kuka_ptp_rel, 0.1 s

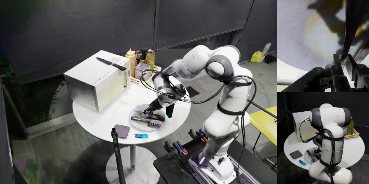R joints -6 6 27 -145 125 167 -144, 472 176 40, 47 43 -77, -68 74 0, 15. Camera -372 732 1031, 67 -39 -63, -50 -86 0

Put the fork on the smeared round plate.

GRIP(0.0)
